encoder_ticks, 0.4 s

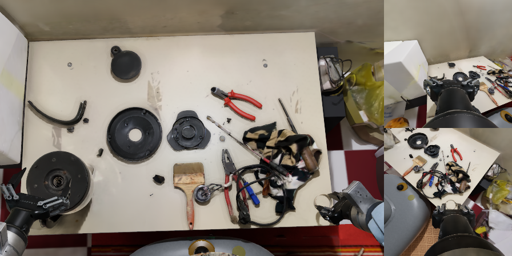R joints -106 33 40 118 21 -41 -24, 245 -331 86, 27 22 -94, 64 -77 0, 43. L joints 107 -78 -73 -136 -16 34 41, 307 331 291, 80 -21 -57, -27 -96 -1, 104. Camera 107 19 1343, 27 -1 -96, -4 -100 0
840,2424,2500,3386,2291,1580,1774,43,3265,1159,1216,497,1863,2440,2517,104

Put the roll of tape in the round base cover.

895,2361,2418,3398,2366,1571,1844,30,3265,1159,1216,497,1863,2440,2517,104
